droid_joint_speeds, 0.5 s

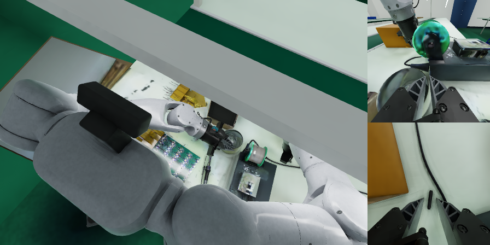R joints -25 -34 -1 -77 164 -34 -76, 408 -407 13, -8 -32 -94, -99 13 4, 25. L joints 65 -67 -23 -98 -24 25 -16, 303 -192 56, 18 -85 -49, -98 -21 0, 7. Camera 3 -156 820, 35 22 -91, 53 -85 0

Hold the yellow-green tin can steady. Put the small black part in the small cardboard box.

[-0.08, 0.00, 0.11, 0.00, -0.06, 0.01, -0.03, 1.00, 0.00, 0.00, 0.00, 0.00, 0.00, -0.01, 0.00, 1.00]
